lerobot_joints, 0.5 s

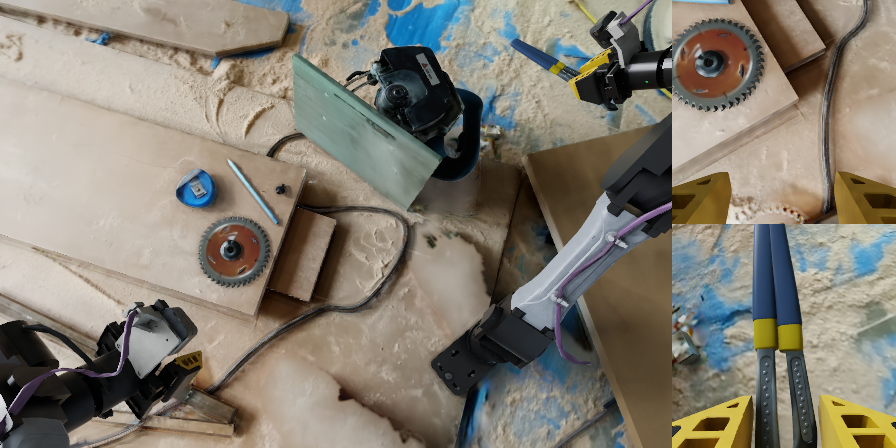R joints -72 137 124 -73 -41 -80, 252 -630 98, 65 16 -75, 18 -98 -5, 29. L joints 9 92 77 -78 37 95, 283 156 178, 5 -60 -80, -99 -10 1, 48. Camera 149 -9 770, 22 -16 -96, -61 -79 -1
{"right_j1.pos": -72.0, "right_j2.pos": 137.0, "right_j3.pos": 124.1, "right_j4.pos": -73.4, "right_j5.pos": -41.5, "right_j6.pos": -80.0, "right_grip.pos": 32, "left_j1.pos": 9.3, "left_j2.pos": 92.4, "left_j3.pos": 76.7, "left_j4.pos": -77.7, "left_j5.pos": 37.2, "left_j6.pos": 94.7, "left_grip.pos": 51}

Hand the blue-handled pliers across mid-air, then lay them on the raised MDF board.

{"right_j1.pos": -66.5, "right_j2.pos": 120.4, "right_j3.pos": 113.7, "right_j4.pos": -69.9, "right_j5.pos": -41.5, "right_j6.pos": -75.3, "right_grip.pos": 20, "left_j1.pos": 9.3, "left_j2.pos": 92.4, "left_j3.pos": 76.7, "left_j4.pos": -77.7, "left_j5.pos": 37.2, "left_j6.pos": 94.7, "left_grip.pos": 52}
